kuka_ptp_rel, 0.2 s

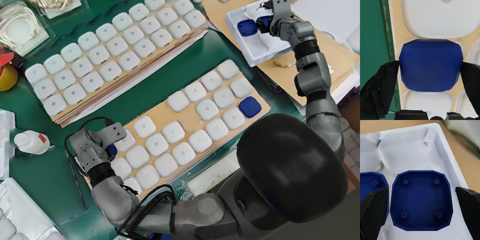R joints -71 -49 13 61 44 46 1, 426 -370 63, 67 -29 -68, -36 -93 4, 69. L joints -73 73 -66 37 -2 2 -78, 300 321 22, 0 -1 -100, -100 -10 0, 64. Camera 97 150 758, 23 -11 -97, -48 -88 -1

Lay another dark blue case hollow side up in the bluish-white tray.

R: PTP_REL {A1 -0.23, A2 -0.52, A3 -0.31, A4 -1.28, A5 0.39, A6 1.38, A7 -0.56}
R: GRIP(67.8)
L: PTP_REL {A1 -0.69, A2 0.59, A3 0.16, A4 -0.69, A5 -0.01, A6 0.33, A7 -0.82}
L: GRIP(49.5)
